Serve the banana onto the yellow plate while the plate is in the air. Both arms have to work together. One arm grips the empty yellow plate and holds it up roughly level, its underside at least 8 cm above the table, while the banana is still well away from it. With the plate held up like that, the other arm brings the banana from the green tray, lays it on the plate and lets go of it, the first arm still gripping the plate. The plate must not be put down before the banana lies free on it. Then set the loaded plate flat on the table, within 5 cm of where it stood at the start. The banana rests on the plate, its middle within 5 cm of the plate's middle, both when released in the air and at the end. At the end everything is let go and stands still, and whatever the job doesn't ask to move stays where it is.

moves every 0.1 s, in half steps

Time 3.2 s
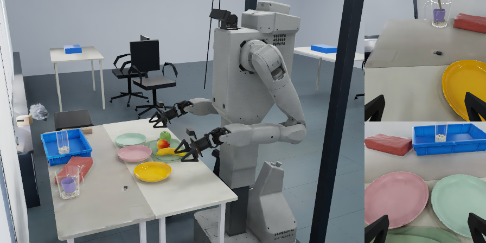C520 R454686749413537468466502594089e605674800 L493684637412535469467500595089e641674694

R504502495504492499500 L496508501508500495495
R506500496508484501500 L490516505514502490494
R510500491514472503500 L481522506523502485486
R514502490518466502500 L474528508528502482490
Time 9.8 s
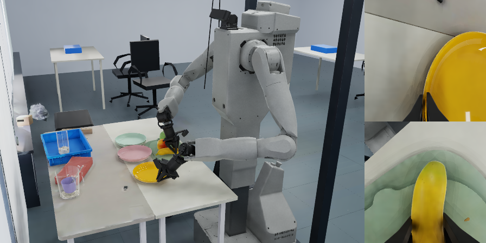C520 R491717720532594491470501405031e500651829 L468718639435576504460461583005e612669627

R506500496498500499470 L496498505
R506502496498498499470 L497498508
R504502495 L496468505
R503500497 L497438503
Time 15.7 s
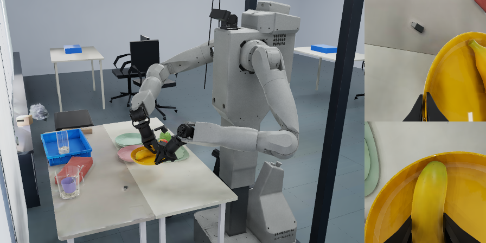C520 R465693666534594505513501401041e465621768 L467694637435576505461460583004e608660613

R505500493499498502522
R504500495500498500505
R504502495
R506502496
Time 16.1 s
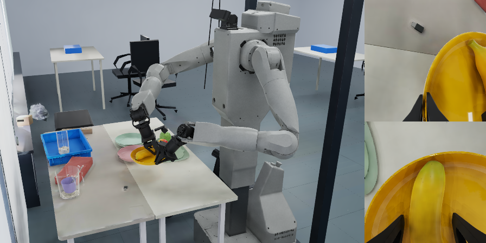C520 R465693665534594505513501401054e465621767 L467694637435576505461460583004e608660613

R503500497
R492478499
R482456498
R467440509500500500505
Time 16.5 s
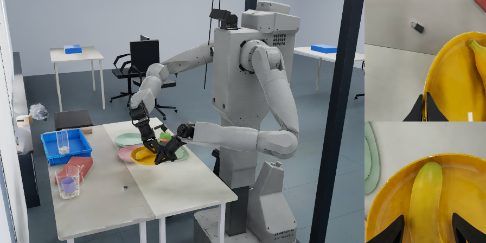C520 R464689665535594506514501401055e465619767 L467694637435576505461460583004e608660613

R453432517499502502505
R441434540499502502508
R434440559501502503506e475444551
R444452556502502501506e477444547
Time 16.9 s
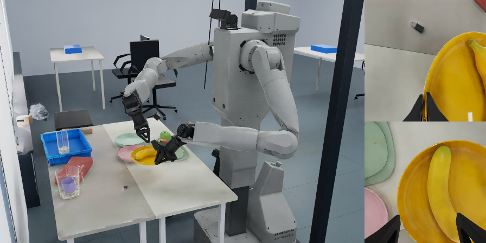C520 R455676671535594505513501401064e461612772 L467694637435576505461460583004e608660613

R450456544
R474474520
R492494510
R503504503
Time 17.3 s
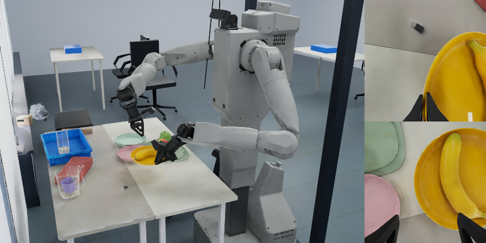C520 R449671675533594504512500401066e459607776 L467694637435576505461460583004e608660613

R503506503
R501504503
R501504503
hold
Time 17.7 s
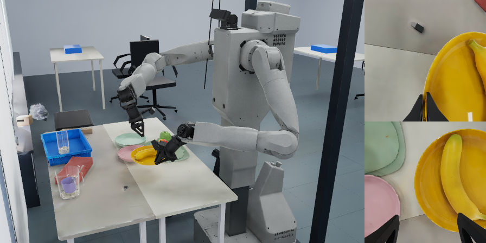C520 R449671675534594505512500401066e460607776 L467694637435576505461460583004e608660613

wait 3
L502524505
L506548513
L512570519
L514582520
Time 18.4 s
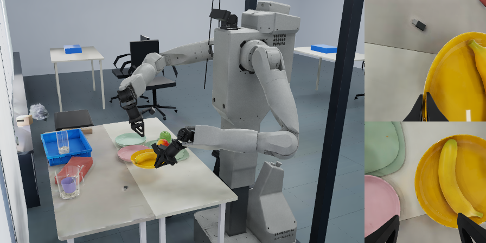C520 R449672675534594505512501401066e460607776 L467699638433574504462461584004e609660614

L512562519
L506554513
L500552506
L499546504
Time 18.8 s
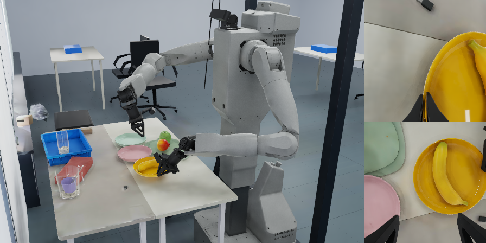C520 R449672675534594505512501401066e460607776 L469711640434575505462460583004e611663617

L501536503e501514520
L501528504e501514520
L498526510
L501520509502500501520
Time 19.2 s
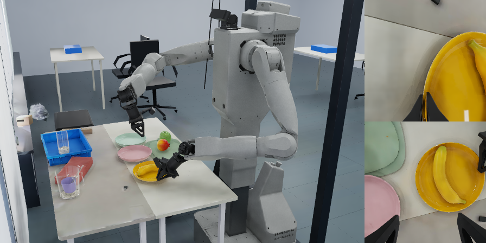C520 R449672675534594505512501401066e460607776 L468717639434575505461461583006e611664619

L501510504500500500520
L502506505500500500516
L502506505
L502506505
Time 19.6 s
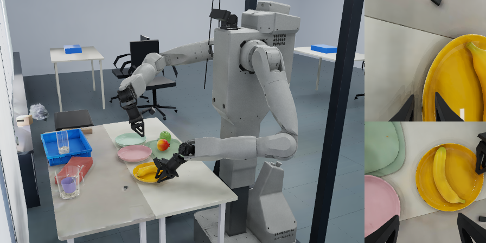C520 R449672675534594505512501401066e460607776 L468717639434575504461461583023e611664619

L502504505
L502504505
L513482498
L524458492
L539434480501502498516
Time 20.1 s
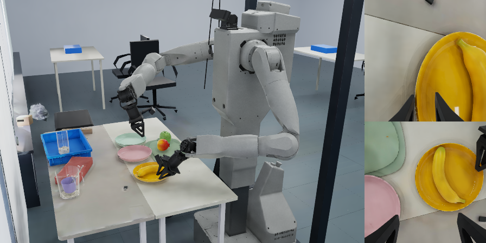C520 R449672675534594505512501401066e460607776 L470714641434574506462459583023e612664619

L548426460498500499516
L549432458496500499520
L550446469496500499512e548464473
L532474488499502497507e529484489
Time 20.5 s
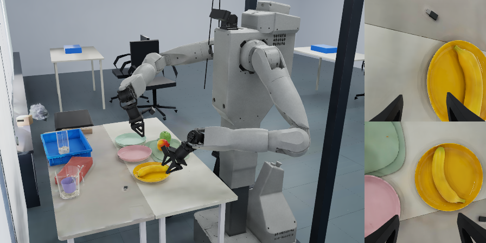C520 R449672675534594505512501401066e460607776 L478699633433574505462460583049e621656612

L517496500
L509508505
hold
hold
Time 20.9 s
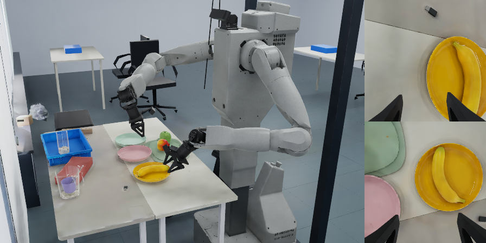C520 R449672675534594505512501401066e460607776 L480699634434575506462460584049e622656612

hold
hold
hold
hold
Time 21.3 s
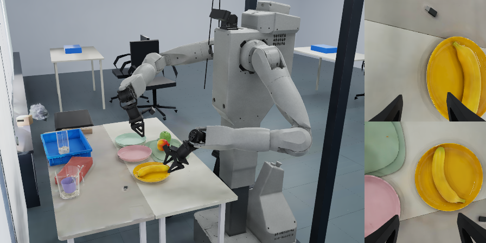C520 R449672675534594505512501401066e460607776 L479699634434575506462460583049e622656612

hold
hold
hold
hold
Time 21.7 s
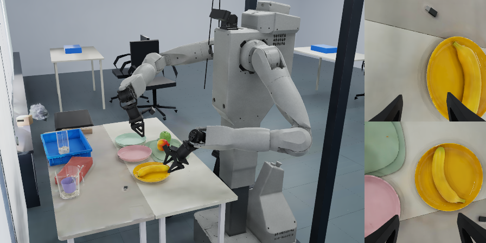C520 R449672675534594505512501401066e460607776 L480699634434575506462460583049e622656612

hold
hold
hold
hold
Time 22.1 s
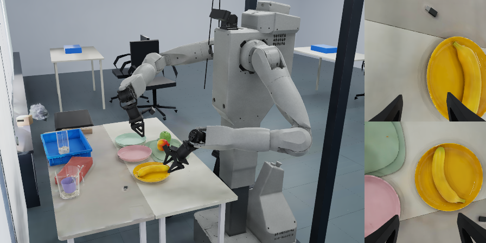C520 R449672675534594505512501401066e460607776 L480699634434575506462460583049e622656612

done
